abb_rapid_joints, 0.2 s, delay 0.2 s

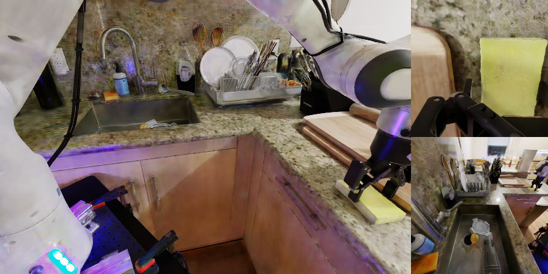R joints -20 42 -25 -92 21 129 -103, 522 -455 17, -1 -1 -100, -75 66 0, 82. Camera 28 -403 366, 65 58 -49, 67 -75 -1
MoveAbsJ [-20.5,42.0,-24.6,-91.8,20.7,128.8,-102.9], vmax, fine, tool0;
g_MoveTo 81.6;

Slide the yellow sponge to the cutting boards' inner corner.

MoveAbsJ [-20.6,41.5,-24.3,-92.6,20.8,129.2,-103.2], vmax, fine, tool0;
g_MoveTo 81.5;
